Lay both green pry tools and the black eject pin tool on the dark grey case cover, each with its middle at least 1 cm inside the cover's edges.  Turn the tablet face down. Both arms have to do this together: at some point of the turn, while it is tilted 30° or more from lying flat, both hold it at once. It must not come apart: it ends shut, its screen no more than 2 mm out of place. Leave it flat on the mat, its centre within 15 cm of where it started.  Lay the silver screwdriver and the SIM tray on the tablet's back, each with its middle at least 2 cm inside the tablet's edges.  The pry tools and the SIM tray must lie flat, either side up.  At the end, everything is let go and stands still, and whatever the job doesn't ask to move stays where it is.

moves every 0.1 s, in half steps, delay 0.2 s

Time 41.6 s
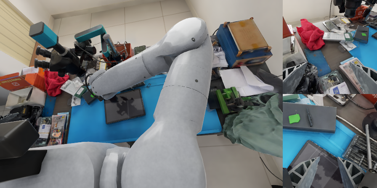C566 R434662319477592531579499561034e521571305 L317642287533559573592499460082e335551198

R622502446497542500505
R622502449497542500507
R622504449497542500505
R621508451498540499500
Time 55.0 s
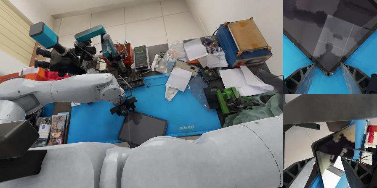C566 R489671249432560542449420532046e565568252 L451676293509598482410501457046e373590292

hold
hold
hold
R505500504500500503500 L498498506
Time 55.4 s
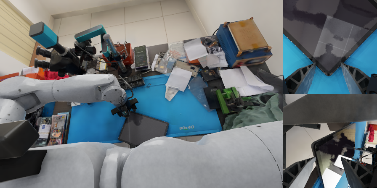C566 R489671248433560543449420532046e566568250 L452677292510598481410500457046e374589292

R510502506502500504500 L496496507
R519508508506500508500 L494484513
R525510514510500513500 L490472518
R524516512513502519500 L489454519503500497500
R519520511516502521500 L487444515505500494500e472454502
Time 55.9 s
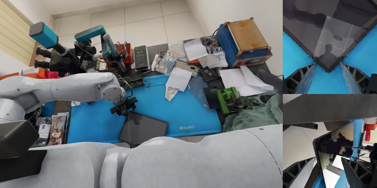C566 R492672249428553545455415529046e566569243 L451674295509598481409500457046e371587292

R511522515517506523500 L475448508511498481500e433458480
R497520519519506524500 L462456502516498472500
R482514527517506523495 L448468490518496463500
R471508531516504521495 L447472489524496457500
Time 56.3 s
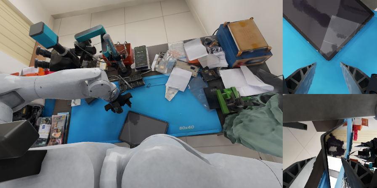C566 R493675249420534549471406519046e564576224 L446664296522597488411515458046e359580286

R466502531514504520493 L439480479522496456500
R467500530513504516500 L440482478519496456500
R475496520511502512488 L437482478518494457500
R484492513508500509490 L435482481521492457500
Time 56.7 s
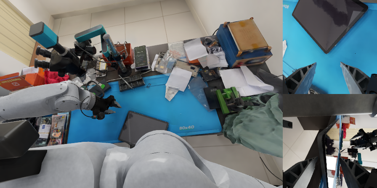C566 R487676255417518553485402509038e559586214 L437658295554584505422552464046e337577262

R492490503503500505482 L435484481521492457500
R496488502503500503486 L436486480518494457500
R497484500503500503484 L435488481518494457500
R497482500503498503490 L433488483519494459500
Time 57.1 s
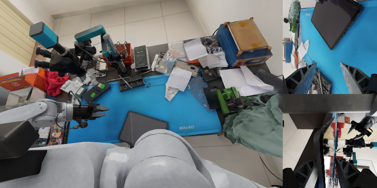C566 R485674256417513554489401506020e557590213 L428653292577562518443578474046e327572238

R496484502503498503488 L435490481519494459500
R497486503503500503489 L438490484518494457500
R494478508502500501490 L441492483517496462500
R490466515500500500491 L446494483518498463500
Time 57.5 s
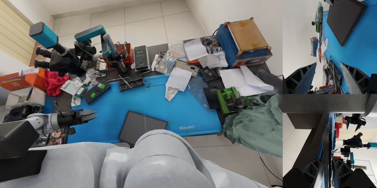C566 R485671256416510554490401504009e558587214 L414647289593524529479597489046e327570229

R485448524 L462498489512498473500
R479438527502496504491 L477504491506500484500
R467440535500488506491 L490500494504500493500
R460444544500482506491 L498506496
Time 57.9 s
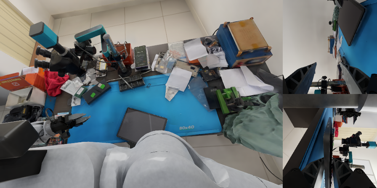C566 R483664261417511554489401504009e561583218 L406644287595500531500600500046e327574233

R450446555502476510491
R444452560504470511491
R443452570507468511491
R442450574507470511491
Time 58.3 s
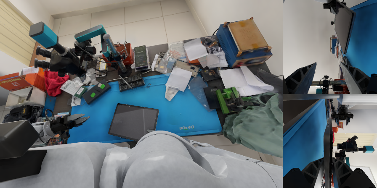C566 R476656269410509542492400505009e564580226 L406645286595500531500600500046e327575234

R443452573508472509491
R446452567507474511491
R460462553505482510491
R473472540506490508491
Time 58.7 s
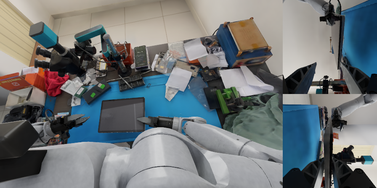C566 R464649282402504518497400503009e562587231 L406645286595500531500600500046e327575234

R486484520505494504491
R494488510
R496492502
R496492502
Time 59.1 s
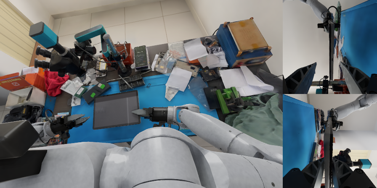C566 R461646287401501514499400500009e560593232 L406645286595500531500600500046e327575234

R497492500
R497492500
R497494500
R497496500
hold
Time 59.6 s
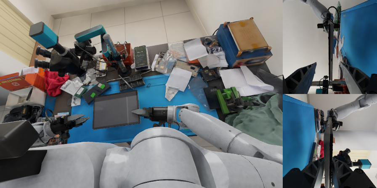C566 R461646287401501513499400500009e560593232 L406645286595500531500600500046e327575234

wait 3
L507500504
L516500506
L535498511
L550498516
L558496518501500498490
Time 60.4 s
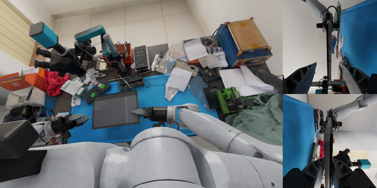C566 R461645287401500513500400500009e560593232 L409646288595501532499600499046e327576235

L558496518501500498490
L548496512500502497483
L535496509500502497487
L517498504500500500478
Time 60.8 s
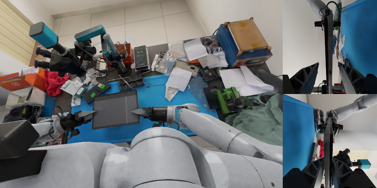C566 R460645287401500513500400500009e560593232 L418645291595501532499600500034e328578239

L507498501500500500483
R500500500497500500491 L502498501500500500487
L500498500498500499495
R500500500486500498491 L500500500486500498490
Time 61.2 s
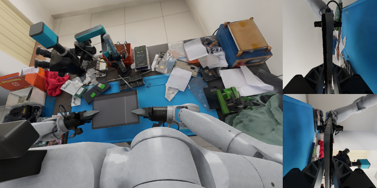C566 R460645287401500513500400500009e561593232 L422645292595500532500600500010e329579240

R502496501473500498491 L500500500474500496490
R502490501459500496491 L502500501460500495491
R502488501446500493491 L501500498447502494491
R502488501443498493491 L501498498443502493491
